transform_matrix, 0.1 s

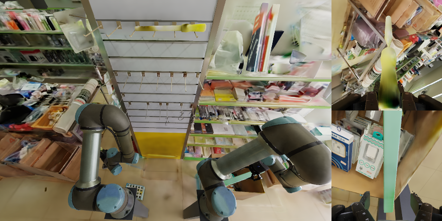R 221 -620 1027, -14 45 -88, -95 -30 0, 70. L 379 598 1052, 60 76 -27, -48 61 63, 31. Camera -85 6 2110, 67 1 -74, 3 -100 0
right matrix: 0.268 -0.953 -0.143 0.221 -0.841 -0.304 0.448 -0.620 -0.470 0.001 -0.882 1.027; gripper: 0.070
left matrix: -0.640 -0.482 0.598 0.379 0.248 0.607 0.755 0.598 -0.727 0.632 -0.269 1.052; gripper: 0.031

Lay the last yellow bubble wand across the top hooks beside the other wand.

right matrix: 0.268 -0.953 -0.143 0.221 -0.841 -0.304 0.448 -0.621 -0.470 0.000 -0.882 1.027
left matrix: -0.629 -0.505 0.591 0.401 0.327 0.519 0.790 0.589 -0.706 0.690 -0.161 1.129; gripper: 0.000
